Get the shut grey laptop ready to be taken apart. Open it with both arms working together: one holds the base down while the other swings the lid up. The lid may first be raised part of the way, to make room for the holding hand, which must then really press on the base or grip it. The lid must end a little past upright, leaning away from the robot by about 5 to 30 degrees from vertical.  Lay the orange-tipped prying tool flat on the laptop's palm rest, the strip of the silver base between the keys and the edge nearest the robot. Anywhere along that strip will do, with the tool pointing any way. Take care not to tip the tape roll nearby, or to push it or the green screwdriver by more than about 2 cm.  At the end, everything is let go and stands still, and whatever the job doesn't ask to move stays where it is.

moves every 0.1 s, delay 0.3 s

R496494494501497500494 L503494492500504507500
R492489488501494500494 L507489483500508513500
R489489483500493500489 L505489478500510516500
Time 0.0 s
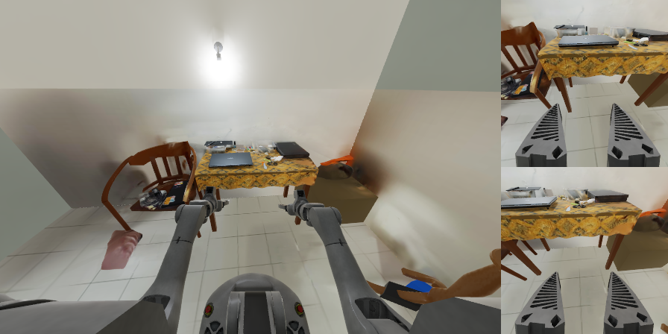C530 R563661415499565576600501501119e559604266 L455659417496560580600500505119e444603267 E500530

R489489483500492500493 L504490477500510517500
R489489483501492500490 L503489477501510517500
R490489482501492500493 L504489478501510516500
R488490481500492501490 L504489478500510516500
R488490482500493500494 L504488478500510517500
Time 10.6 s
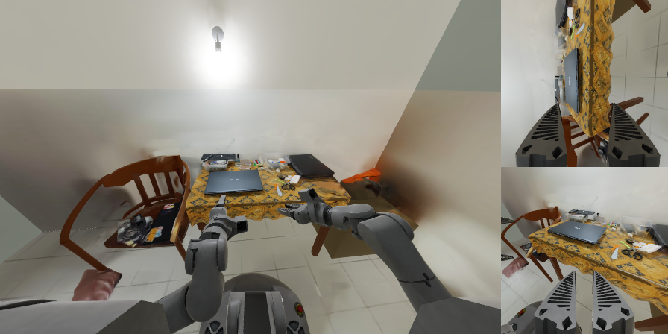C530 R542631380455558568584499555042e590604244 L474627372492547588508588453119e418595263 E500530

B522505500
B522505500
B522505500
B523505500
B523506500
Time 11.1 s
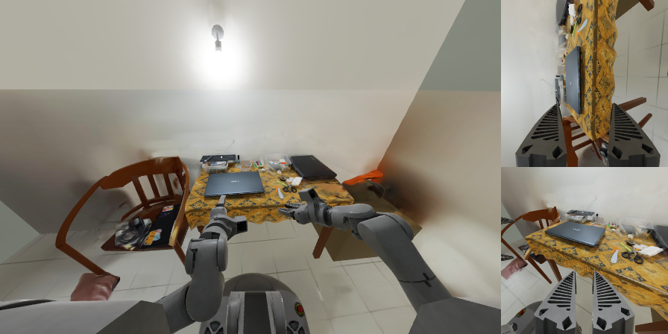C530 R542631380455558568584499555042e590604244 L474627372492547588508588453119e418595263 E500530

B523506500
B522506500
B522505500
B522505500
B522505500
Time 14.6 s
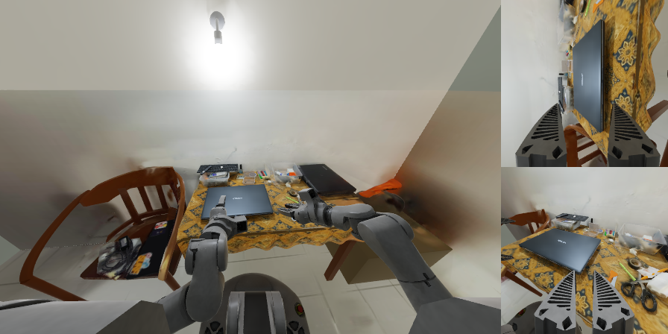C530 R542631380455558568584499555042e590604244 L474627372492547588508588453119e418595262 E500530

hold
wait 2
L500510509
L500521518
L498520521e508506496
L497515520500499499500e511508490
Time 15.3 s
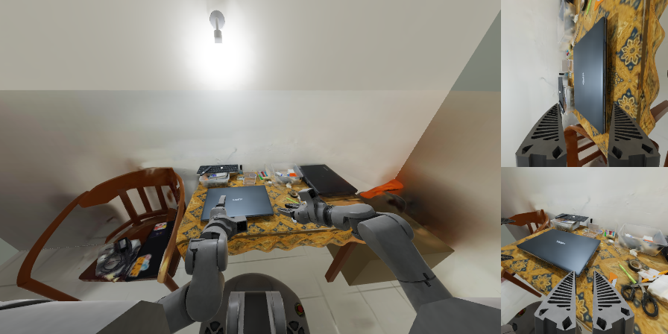C530 R542631380455558568584499555042e590604244 L474628372493548588508588453119e418595263 E500530

L502516512
L501510512
L500505512e508505497
L499502512e508505495
L502503505
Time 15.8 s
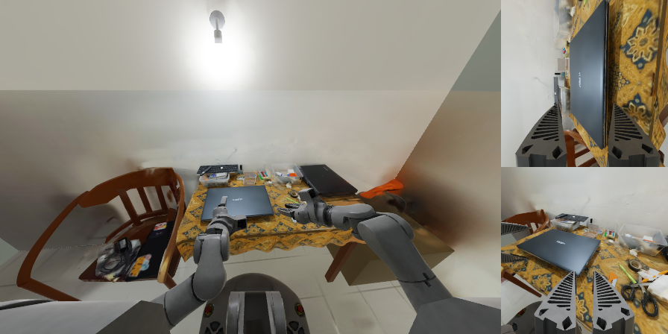C530 R542631380455558568584499555042e590604244 L473636381493548587509588452119e421597262 E500530

L501499504
L500496504
L500494504
L500493505e504502499
L500492506e505503499
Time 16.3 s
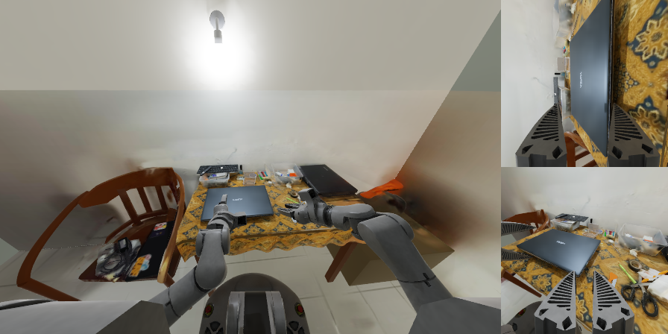C530 R542631380455558568584499555042e590604244 L473637386493548587509588452119e423598262 E500530

L500493505
L500491506
L499486507
L499482508
L499477508
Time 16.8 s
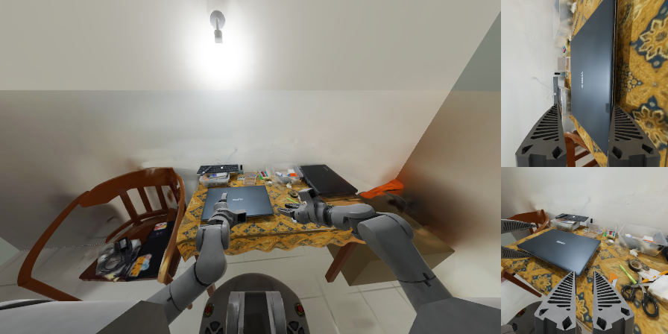C530 R542631380455558568584499555042e590604244 L473636387493549587509587451120e423598262 E500530

L498474508503500501500
L498470508503500501500
L498468508503499500500
L498477507503499500500e503501502
L498486506e503502499
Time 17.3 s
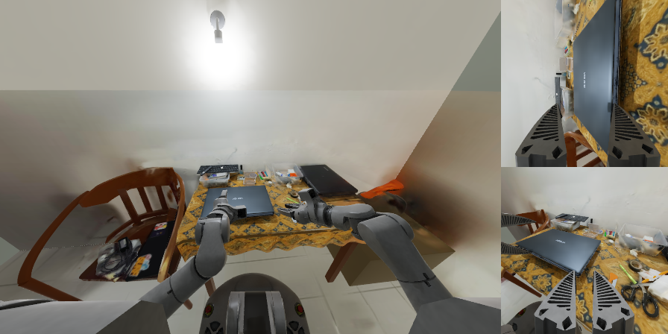C530 R542631380455558568584499555042e590604244 L473631388493551586509586450120e423597265 E500530

L499491504
L499492503
L499493503
L499493503
L499493503
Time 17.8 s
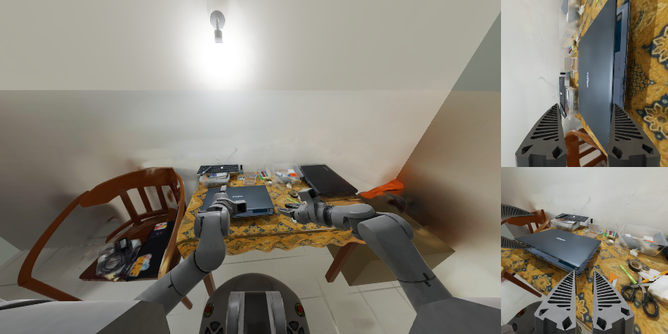C530 R542631380455558568584499555042e590604244 L473625389492550586509587451120e424598265 E500530

L499494503
L499494503
L499494503
L499494503
L499494503
L499494503
L499494503
L499494503
L499494503
R500503500 L499500499503501500500
R500505500 L499505496505501501500
R499507500 L498510496506500501500
R499508500500499499500 L498514498506500501500
R499509501 L497514502507500501500
R499509502 L497513506508500501500
R498509502 L497506504504500501500
R498508503 L498499501
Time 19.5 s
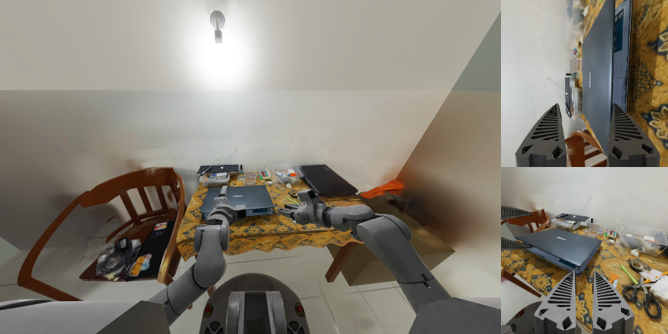C530 R542633380455557568583499556042e590604244 L473626389493539592507592462120e423598260 E500530

R498507504 L499490500
R497506505 L499483501
R497506505 L499476505
R496506505 L498470508
R496506506 L498465511
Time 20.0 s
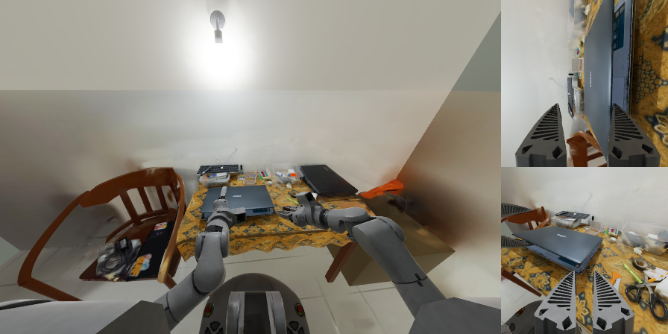C530 R540637381455558568583499556042e589604244 L473627390493535593506594465120e423598259 E500530

R495505507 L498463513
R488505512 L498470512
R481506517 L498477510
R476505520 L498484507
R475504522 L498487506e504501502
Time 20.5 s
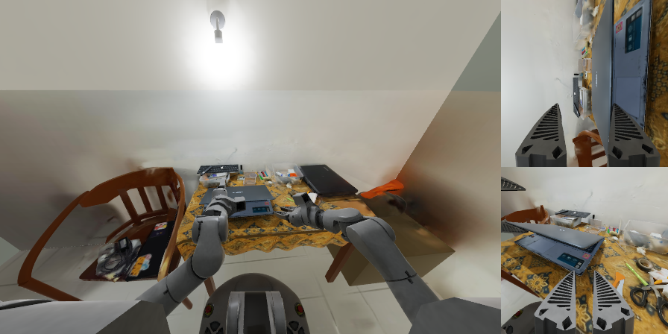C530 R537640383455558568583499556042e587604246 L472614393493536593506593465120e422597264 E500530

R476504520 L498490505e504502500
R478504518 L499493503
R485505512 L499494502
R491505508 L499493503
R497507504 L499491504
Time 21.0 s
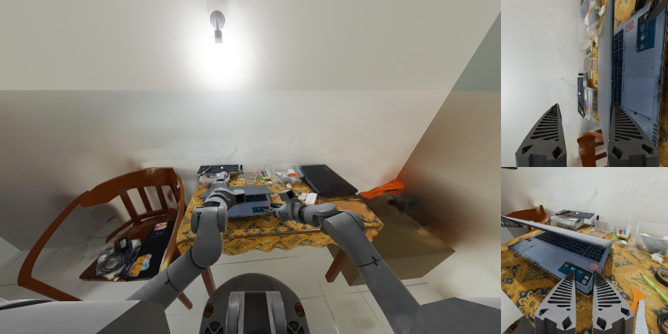C530 R525642391455557568583499556042e581606253 L472609396493535594506594466120e423597267 E500530

R500506501 L499489505
R502507499 L499486507
R503509497 L499483509
R504510496 L498476515
R505512495 L498470520e508498516
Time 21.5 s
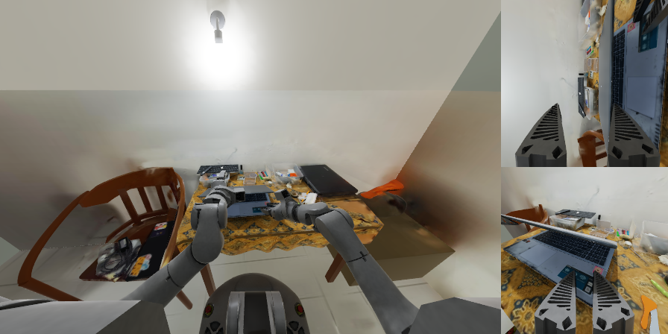C530 R521644394455557568583499556042e578606256 L472607397493535593506594465120e423596269 E500530

R504512495 L497467525e510497519
R505511496 L498470526
R505511496 L498474524
R504511496 L498475526
R505511496 L498475529
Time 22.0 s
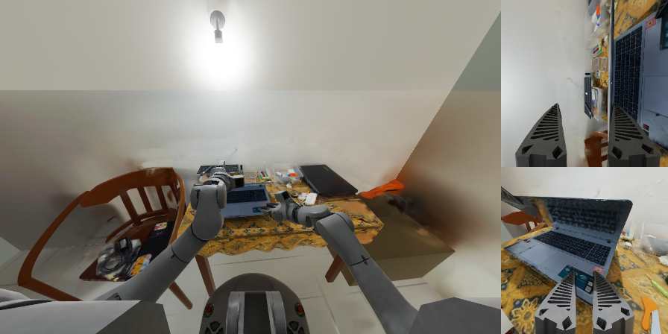C530 R521644394454556569583498556042e578606254 L471596406493535593506594466120e426595276 E500530

R505511496 L498476529
R504511496 L497478530e509491521
R505511496 L497480533e510490521
R505511496 L498482531
R504511496 L498485532
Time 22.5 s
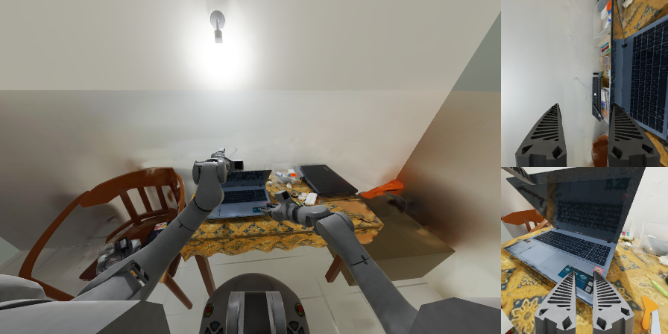C530 R521644394454556569583498556042e578606254 L469586419493535593506594466120e428590288 E500530

R505511496 L498486535
R505511496 L498488533
R504511496 L497491533
R504511496 L497493536
R505511496 L498495528
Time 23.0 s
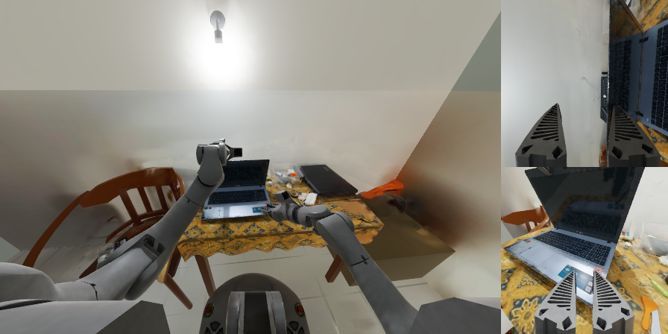C530 R521644394454556569583498556042e578606254 L467579435493534594506594466120e431584298 E500530

R505511496 L498497526
R504511496 L497498530
R504511496 L497499529
R505511496 L498500525
R505511496 L499501521
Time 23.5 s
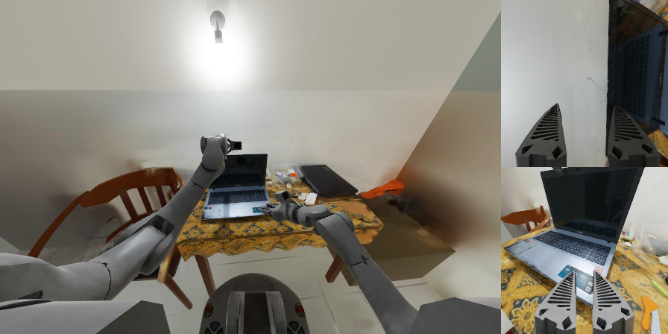C530 R521644394454556569583498556042e578606254 L466578450493534594506594466120e434578305 E500530

R504511496 L499502518
R504500497 L501500499
R504489499 L502498482
R512484498496502497500 L500501478
R519480499496504497500 L499504480
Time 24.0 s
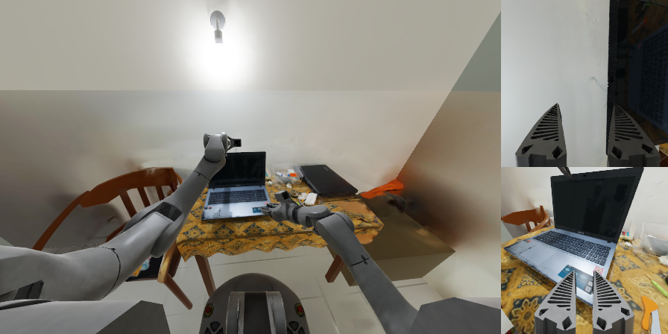C530 R521644394454556569583498556042e578606254 L465579461493534594506594467120e437573311 E500530

R528485496493506496500 L499504483
R533489494491507495500 L499504486
R534490495491507495500 L498504488
R538491493490507494500 L498504487
R524495497493505495500e566471535 L498504491
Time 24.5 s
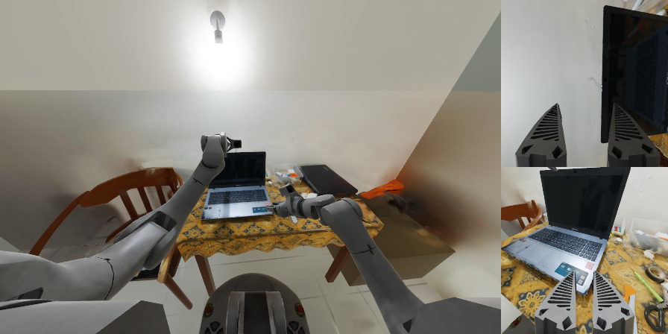C530 R530639391462565566586499551042e580605261 L466577452493533594506594467120e435577306 E500530

R538495494489507492500e566464543 L499504491e492499497
R543495492487508492500e562460542 L499503491e492499498
R548494491484510491500e554455549 L496502488
R552494492481512489500e542454554 L497503485
R551493494480514489500e549441556 L496504484
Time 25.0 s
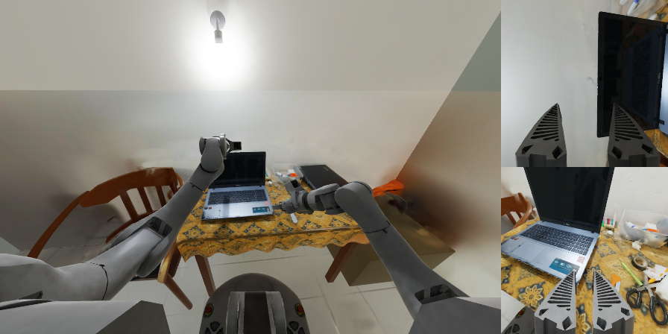C530 R537637390468573561589500546042e592599272 L466577447493533594506594467120e432579304 E500530

R550491495479514490500e560420556 L496504484
R553491498479516489500e560407555 L495503485
R561489505480518489500e550403552 L495503485
R561484513484519490500e532411545 L495503486
R551480517487517491500e516424539 L495503487
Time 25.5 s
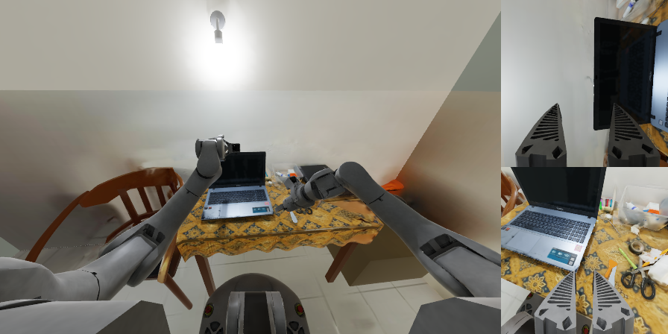C530 R541640384478586545591502541042e607583288 L465577440493533594506594467120e429581300 E500530

R536479520490514493500e502440535 L494503488
R522478522493510496500e492455531 L493503489e489499495
R510485517494507498500 L493504490e488498495
R505493509493505498500 L493504491
R503499502494502498500e489483515 L496504494
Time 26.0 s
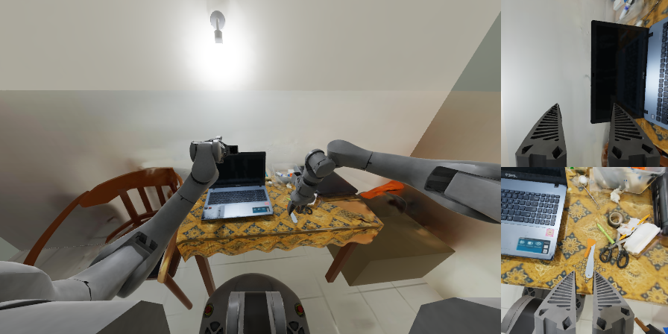C530 R559641383497598521598498521042e616553306 L463576434493533594506594467120e427582297 E500530

R503498504496502499500 L496504496
R502498503495502500500 L496504496
R502502500494502499500 L496504496
R502503499495502499500e487486512 L495504496
R502504499495502500500e488484512 L495504497
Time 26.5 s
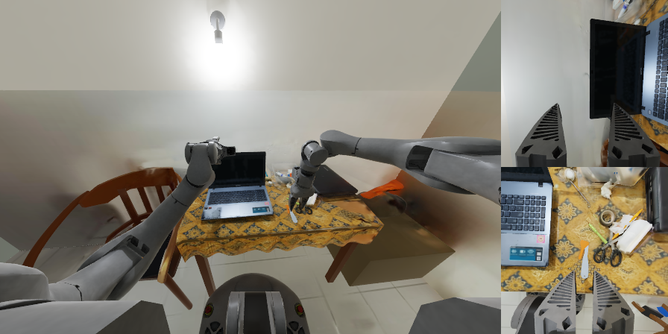C530 R561640386501599510599498514042e610544314 L461576431493533594506594468120e423582295 E500530

R500498506496502500500 L495504497
R500498504497501500500 L497504498e492495500
L499504498e493495501
Re499493502 L498501500
Re500493501
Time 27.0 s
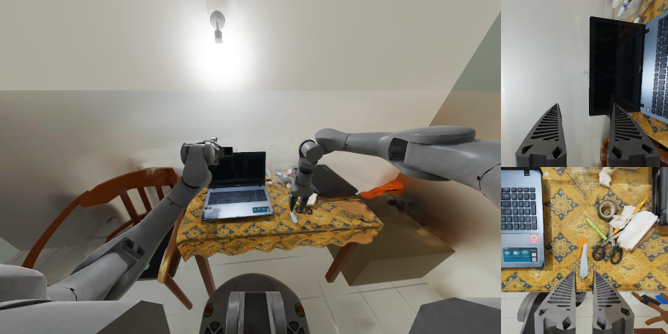C530 R562642386501600501599498510042e603541320 L459577430493533594506594467120e421582293 E500530

R500497503
hold
hold
hold
hold
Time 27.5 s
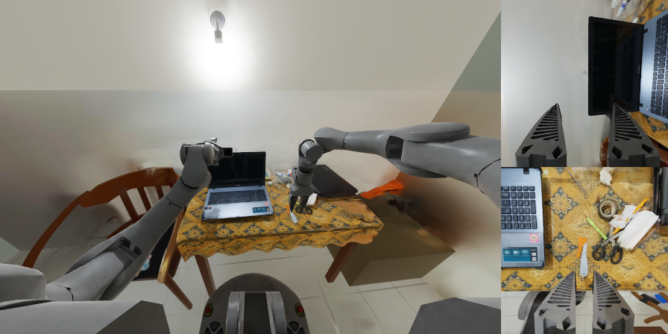C530 R562642385502600500599499510042e602539320 L458577430493533594506594467120e420581294 E500530

hold
hold
hold
R499512500
R499521500
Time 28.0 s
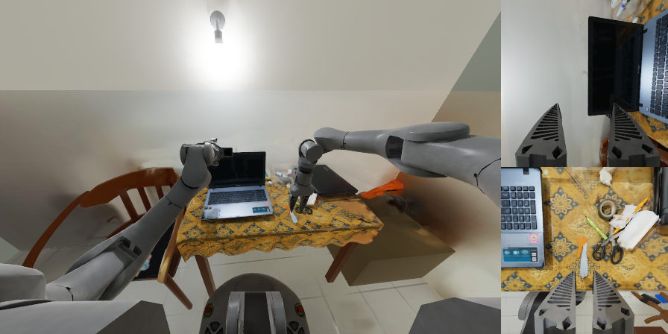C530 R562642385501600500599499510042e602540321 L458577430493534594506594467120e420581294 E500530

R500523498
R499519499e497500502
R499515500e497496502
R502508504
R501506503
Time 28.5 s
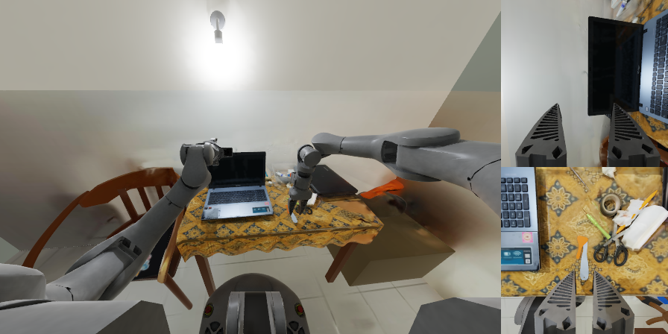C530 R562649385501600499600499510042e600542321 L458577430493534594506594467120e420581294 E500530

R503508501
R503509499
R502508498
R502507499
R502507499e499498501
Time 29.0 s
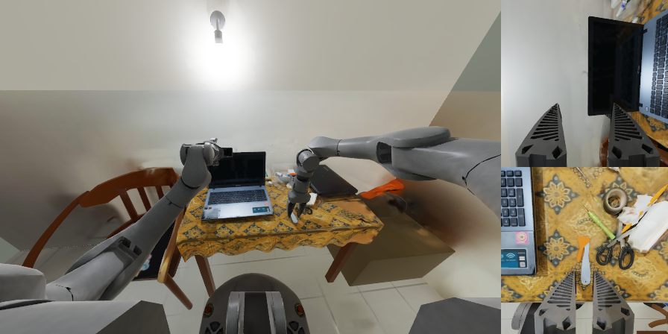C530 R561653386501600500600499510042e599542321 L458577430493534594506594467120e420581294 E500530

R502508499e499498501
R502504501
R502503500
R502503500
R503503500
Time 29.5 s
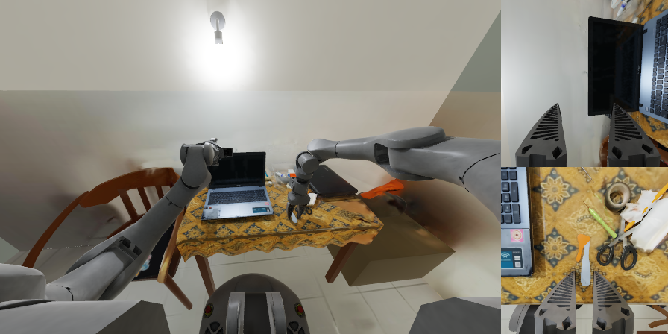C530 R561655386501600500600499510041e599542322 L458577430493534594506594467120e420581294 E500530

R503503500
R503503500
R503503500
R503503500
R503503500
R503503500
R503503500
R503503500
R503503500
R503503500
R502502500
R502502500500501499495
R503503500500501499495
R503503500500500499495
R504502500500500499495
R504502500500500499495
R504502500500500499495
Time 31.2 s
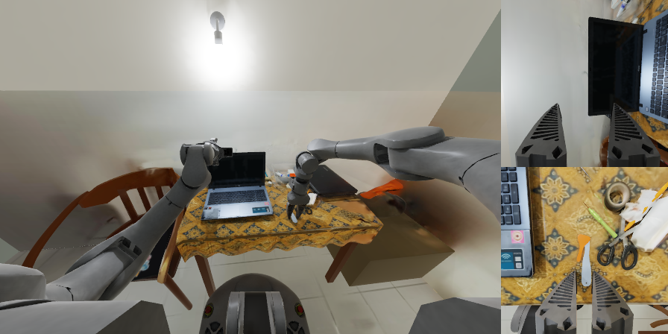C530 R561655386500600500600500509037e598542322 L458577430493534594506594467120e420581294 E500530

R504502500500500499495
R504502500500500499495
R504502499500499499495
R504502499500499499495
R504502499500500499495
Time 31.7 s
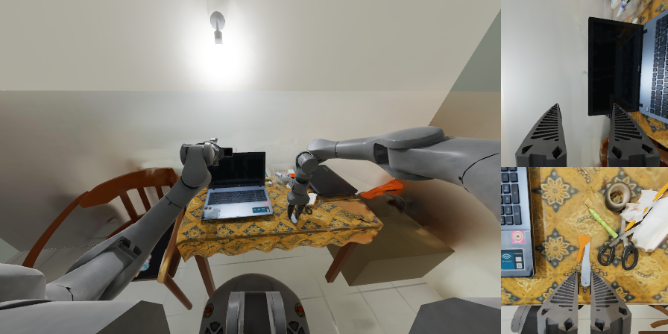C530 R560656386500600500600500509028e598542322 L458577430493534594506594467120e420581294 E500530

R504502499500500499495
R504502499500500499495
R503502499500500499495
R503502499500499499495
R503501500499500499495
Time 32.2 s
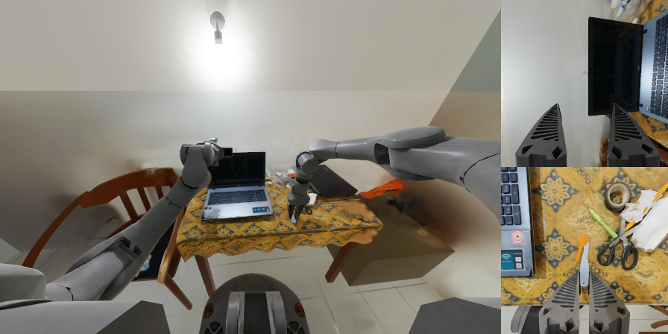C530 R560656386500600500600500509020e599542322 L458577430493534594506594467120e420581294 E500530

R502501500499500499508
R501501497
R499502495
R499501496
R499501497
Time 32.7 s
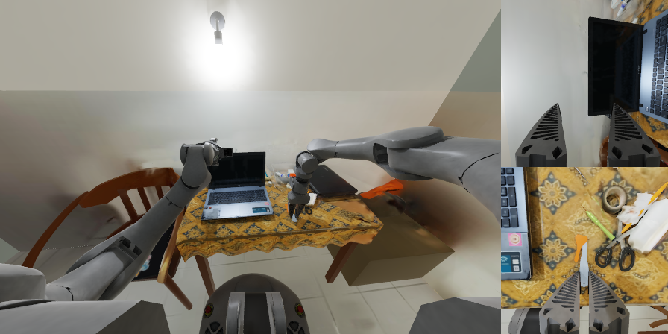C530 R562655387501600501600498508019e598542322 L458577430493534594506594467120e420581294 E500530

R499501497
R499501498
hold
hold
hold
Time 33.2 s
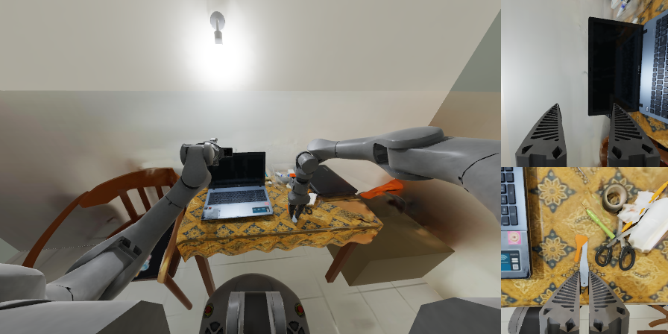C530 R562656386502600500600498509019e598542322 L458577430493534594506594467120e420581294 E500530

hold
R499497499
R499492500
R500485502
R501479504
R501471504
R501466504
R501477505
R501490505e503489500
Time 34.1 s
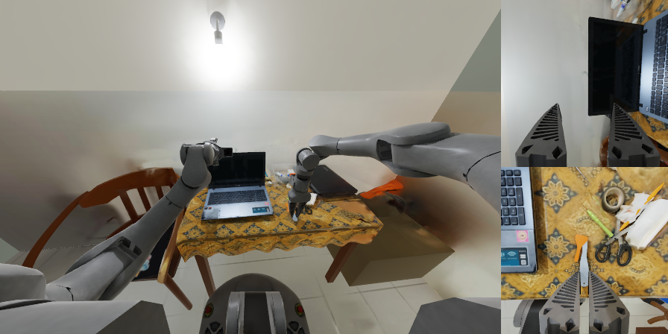C530 R561650385501600499600499509019e599539322 L458577430493534594506594467120e420581294 E500530

R500497502e502492500
R497496505
R497497506
R499498505
R499498504
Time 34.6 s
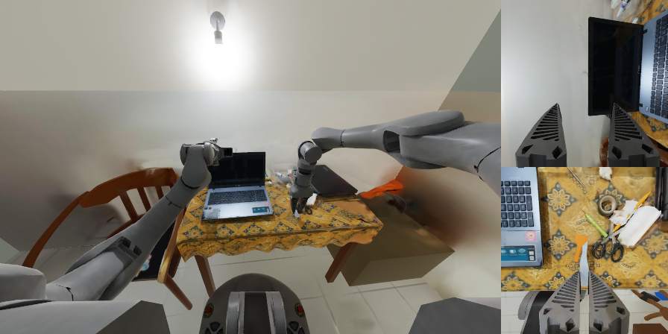C530 R562644384502600498600498509019e601534322 L458577430493534594506594467120e420581294 E500530

R500499503
hold
hold
hold
hold
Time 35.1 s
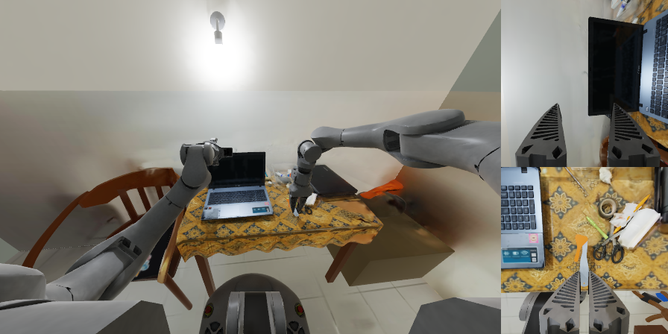C530 R562643386501600499600499509019e600534322 L458577430493534594506594467120e420581294 E500530

R495500502500492500500
R489500503500484500500
R482500501499480501500
R483503499499480500500
R483503497499481500500
R483502497498481500500e482494507
R483502498498481500500e482489507
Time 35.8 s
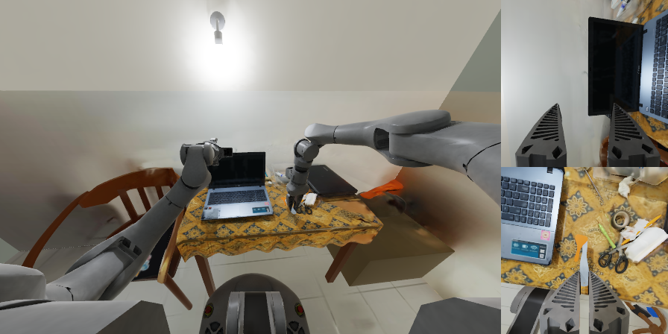C530 R557642388501600502595498530019e595534324 L458577430493534594506594467120e420581294 E500530

R483498503500481500500
R482498503500481500500
R482500502500481500500
R481500503500481500500
R481500504500481500500e485485504
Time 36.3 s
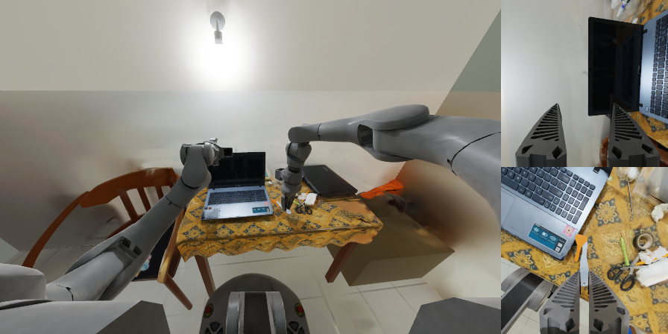C530 R549643387501600501580499560019e587532327 L458577430493534594506594467120e420581294 E500530

R480499505500480500500e484485504
R478496509501480500500
R478498506500481500500
R479500505500482500500
R480500506501484500500
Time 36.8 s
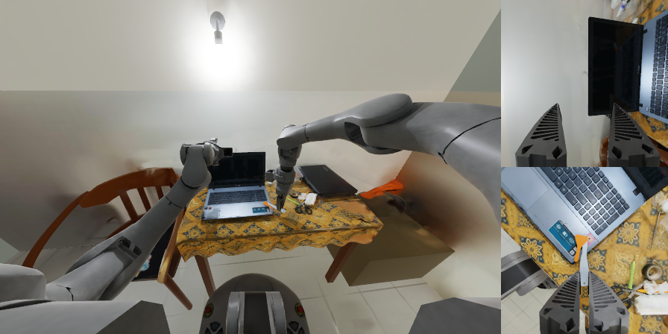C530 R541643388501600500554499584019e581527329 L458577430493534594506594467120e420581294 E500530

R481500505501485500500
R483500505500487500500
R484500506500490500500
R484501506500492500500
R485503503500493500500
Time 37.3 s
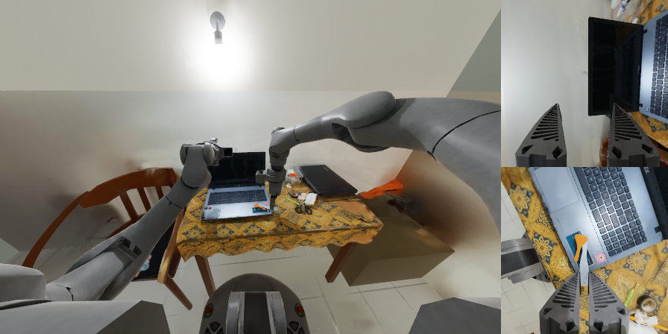C530 R532643389501600501527499596019e575525330 L458577430493534594506594467120e420581294 E500530

R486504503500496500500
R487504503
R492504502
R494507500
R495508501
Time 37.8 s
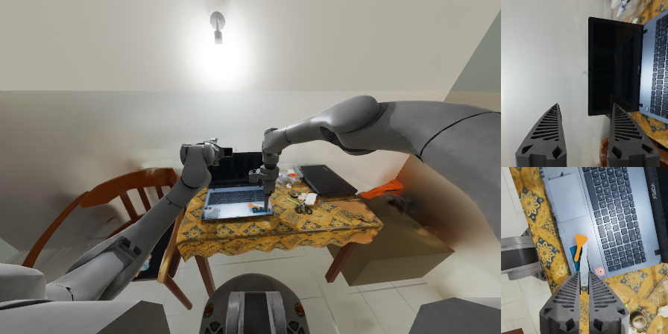C530 R524642391500600501516499599019e569527330 L458577430493534594506594467120e420581294 E500530

R495508500
R496507500
R497507500
R499505500
R500506500
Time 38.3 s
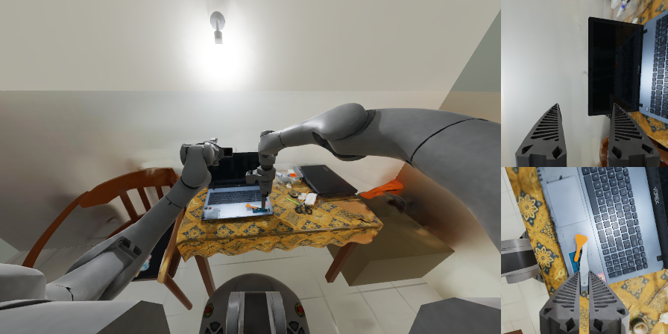C530 R521645392500600501516499599019e565530329 L458577430493534594506594467120e420581294 E500530

R501507500
R501507500
R501505500
R501504500
R501503500
